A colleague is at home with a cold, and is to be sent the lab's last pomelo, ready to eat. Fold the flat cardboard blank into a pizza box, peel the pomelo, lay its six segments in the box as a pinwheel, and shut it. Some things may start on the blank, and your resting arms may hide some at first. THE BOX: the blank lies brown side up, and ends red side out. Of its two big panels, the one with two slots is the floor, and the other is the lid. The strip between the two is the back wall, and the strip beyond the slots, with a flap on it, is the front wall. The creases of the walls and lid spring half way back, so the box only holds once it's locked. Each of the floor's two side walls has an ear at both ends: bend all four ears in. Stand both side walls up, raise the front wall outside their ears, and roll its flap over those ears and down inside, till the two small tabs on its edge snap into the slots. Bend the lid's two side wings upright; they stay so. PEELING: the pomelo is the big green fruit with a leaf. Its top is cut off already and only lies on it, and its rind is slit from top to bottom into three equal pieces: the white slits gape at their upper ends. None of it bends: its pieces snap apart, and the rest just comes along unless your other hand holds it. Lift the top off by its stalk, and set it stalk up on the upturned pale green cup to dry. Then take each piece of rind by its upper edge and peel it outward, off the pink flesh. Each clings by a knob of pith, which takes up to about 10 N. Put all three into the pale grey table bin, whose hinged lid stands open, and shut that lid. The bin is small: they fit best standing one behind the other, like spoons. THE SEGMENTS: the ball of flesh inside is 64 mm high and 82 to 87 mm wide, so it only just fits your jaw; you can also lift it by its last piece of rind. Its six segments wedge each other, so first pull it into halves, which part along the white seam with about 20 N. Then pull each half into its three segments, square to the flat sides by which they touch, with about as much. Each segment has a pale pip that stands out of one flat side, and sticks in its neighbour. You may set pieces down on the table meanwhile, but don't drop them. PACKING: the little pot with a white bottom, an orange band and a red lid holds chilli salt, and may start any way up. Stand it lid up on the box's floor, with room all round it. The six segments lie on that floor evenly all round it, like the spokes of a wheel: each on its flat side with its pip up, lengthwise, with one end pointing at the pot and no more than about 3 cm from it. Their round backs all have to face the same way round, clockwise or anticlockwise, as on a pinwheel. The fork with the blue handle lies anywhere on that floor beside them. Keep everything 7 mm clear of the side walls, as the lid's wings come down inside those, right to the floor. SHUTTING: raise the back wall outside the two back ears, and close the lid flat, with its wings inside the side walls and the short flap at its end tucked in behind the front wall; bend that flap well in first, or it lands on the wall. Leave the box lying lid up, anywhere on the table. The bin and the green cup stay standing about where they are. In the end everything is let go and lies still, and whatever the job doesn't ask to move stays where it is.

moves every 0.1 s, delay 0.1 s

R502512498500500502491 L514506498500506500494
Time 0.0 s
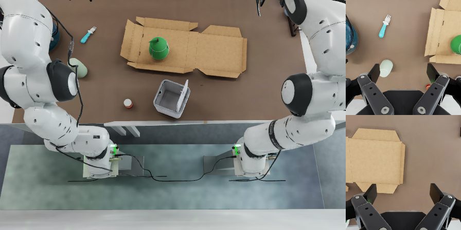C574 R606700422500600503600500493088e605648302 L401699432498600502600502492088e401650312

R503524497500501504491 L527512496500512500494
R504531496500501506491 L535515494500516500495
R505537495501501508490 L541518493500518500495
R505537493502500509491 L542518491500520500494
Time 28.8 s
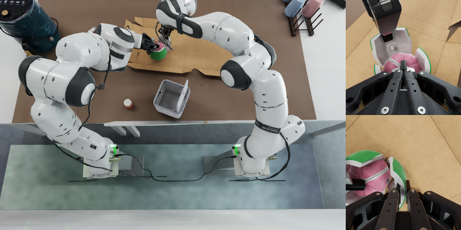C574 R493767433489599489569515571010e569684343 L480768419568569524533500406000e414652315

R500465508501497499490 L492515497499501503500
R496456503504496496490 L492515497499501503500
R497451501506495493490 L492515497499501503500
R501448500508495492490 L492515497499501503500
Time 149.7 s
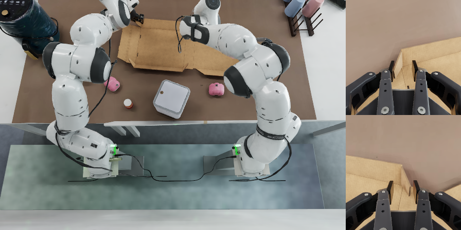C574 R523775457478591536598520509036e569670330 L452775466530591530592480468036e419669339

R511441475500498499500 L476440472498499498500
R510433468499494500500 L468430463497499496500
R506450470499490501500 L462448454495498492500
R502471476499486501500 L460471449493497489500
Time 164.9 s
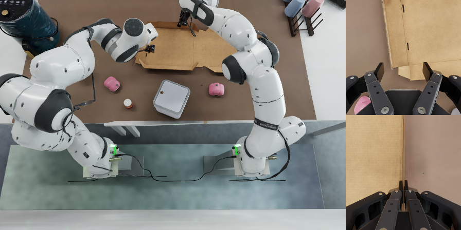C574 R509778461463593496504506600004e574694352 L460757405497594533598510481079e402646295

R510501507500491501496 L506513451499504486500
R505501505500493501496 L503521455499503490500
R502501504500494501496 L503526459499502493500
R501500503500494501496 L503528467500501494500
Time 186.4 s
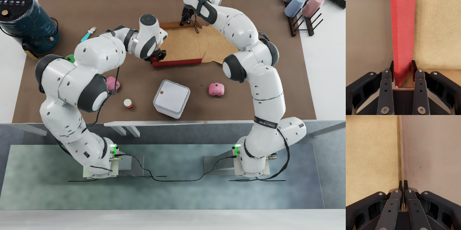C574 R512779463463592493496506600004e576699355 L474782403499600500600501508034e424655314

R501500499500500500540 L497504499
R501500499500500500540 L497504499500500499466
R499498500501500500534 L498503498499500499466
R497496501501500500520 L499503497499501499469
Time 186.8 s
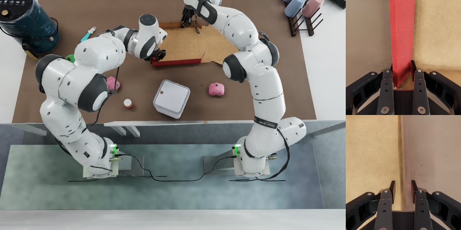C574 R513780462463593492496507600036e577699355 L473782403499600501600501508023e424655314

R497496501501500500507 L501502496499501499486
R497496501 L501502496499501499490
R497496501 L501502496499501499491
R497496501 L501502496499501499491
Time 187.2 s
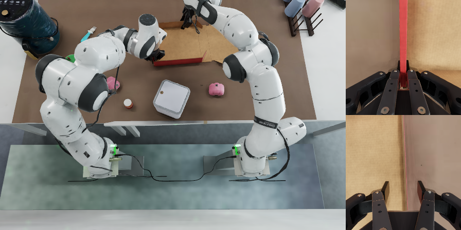C574 R513780462463593492496507600050e577699355 L473782403499600501600501509010e424655314

R497496501 L501502496
R497496501 L501502496
R497496501 L501502496
R498496501 L501502496
R504485502 L501502496
R510474503 L501502496
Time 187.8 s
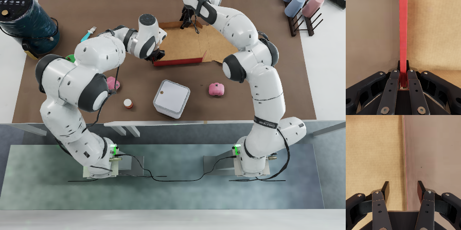C574 R512779462463593493495506600050e576698355 L473782403499600501600501509010e424655314

R511476502 L501502496
R514473500 L501502496
R514475499 L501502496
R515477499 L501502496
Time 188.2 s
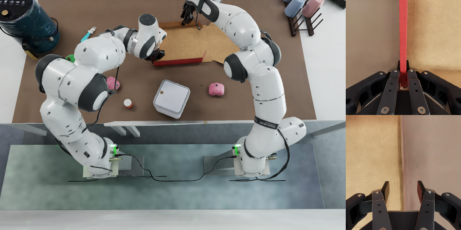C574 R514772464463593494495504600050e577696354 L473782403499600500600501509010e424655314

R513484499 L501502496
R512486500 L501502496
R510488500 L501502496
R510489500 L501502496
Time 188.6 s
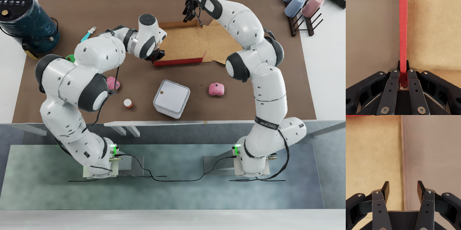C574 R517766464463593494495504600050e579693354 L473782403499600500600501509010e424655314

R510490499 L501502496
R510490499 L501502496
R510490499 L501502496
R510490499 L501502496
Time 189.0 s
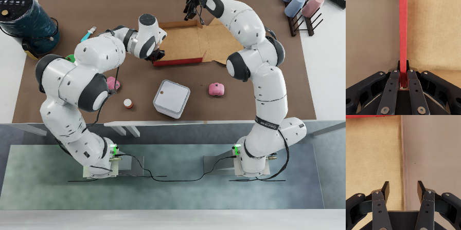C574 R518763464463593494495504600050e579693354 L473782403499600500600501509010e424655314

R509491499 L501502496
R508494499 L501502496
R507497499 L501502496
R507499499 L501502496
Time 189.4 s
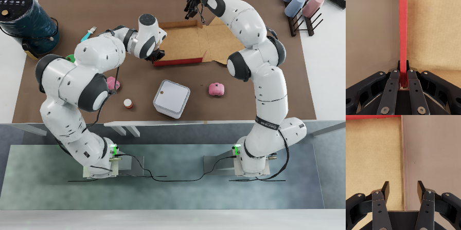C574 R518761464462592494495504600050e580692353 L473782403499600500600501509010e424655314

R507500499 L501502496
R507500499 L501502496
R506500499 L501502496
R506500499 L501502496
R504500500 L501502496
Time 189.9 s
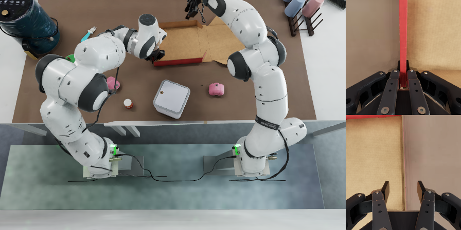C574 R520760464462592493495505600050e580692354 L473782403499600500600501509010e424655314

L501502496
L501502496
L501502496
R502485498499502499500 L497501492
R503470497499504499500 L493501488
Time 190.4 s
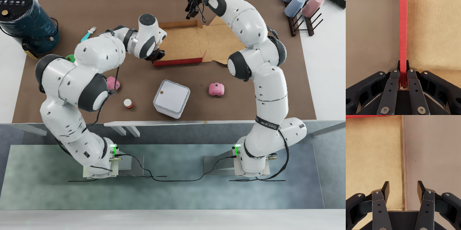C574 R520760464463593493495505600050e580692354 L473782403499600500600501509010e424655314

R503457496499505500500 L489501483
R503464496499504500500 L488501483
R508468490498511499500 L483501478
R512474485496518498500 L478500474499502500490
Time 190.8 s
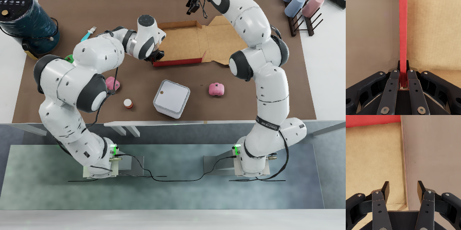C574 R520748463462592494500506600050e581688351 L472782402500600501600500509010e422654313

R516481478495523497505 L474500470
R519485473495526496505 L471499467
R519489469495527496506 L469499465498502501490
R519493467495528496500 L469499466
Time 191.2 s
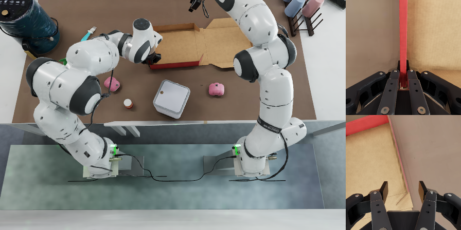C574 R524742460463593498521511597055e582680346 L467782397500600501600500508010e419652310

R520495466496528496500 L476498474
R500500500500500500500 L500500500500500500490
R500500500500500500500 L500500500
R498503507 L502500502
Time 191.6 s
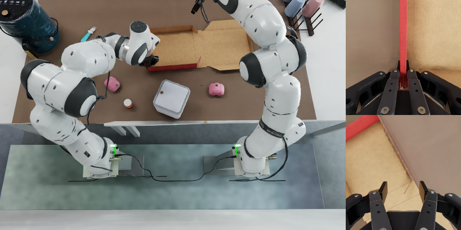C574 R528738454465594501539514591056e583670338 L465782395500600500600500508010e417651308

R498506508 L502500502
R499506508 L502500502
R499506507 L502500502
R500505507 L502500502
